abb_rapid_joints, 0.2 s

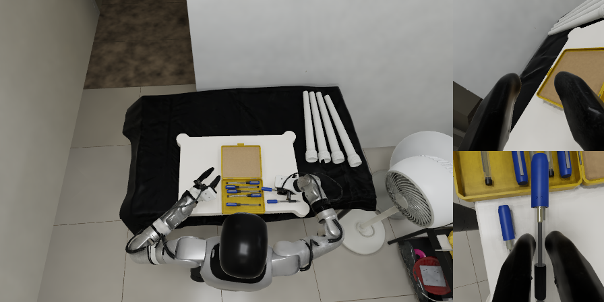R joints -52 -68 51 7 22 15 68, 298 -159 101, 10 49 -87, 99 -2 10, 7. L joints 4 63 -16 -38 -12 5 5, 294 102 211, 84 -54 -2, -41 -61 -68, 28. Camera -119 39 1155, 48 3 -88, 10 -100 2
T_ROB_R: MoveAbsJ [-51.9,-67.8,51.3,7.3,21.8,14.7,68.1], vmax, fine, tool0;
T_ROB_R: g_MoveTo 7.4;
T_ROB_L: MoveAbsJ [4.3,63.2,-15.6,-38.0,-12.2,4.9,5.3], vmax, fine, tool0;
T_ROB_L: g_MoveTo 28.0;

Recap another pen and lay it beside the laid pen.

T_ROB_R: MoveAbsJ [-45.5,-64.7,51.0,24.4,17.8,-9.5,66.7], vmax, fine, tool0;
T_ROB_R: g_MoveTo 0.0;
T_ROB_L: MoveAbsJ [12.0,59.5,-7.7,-39.2,-34.3,2.9,1.3], vmax, fine, tool0;
T_ROB_L: g_MoveTo 29.2;
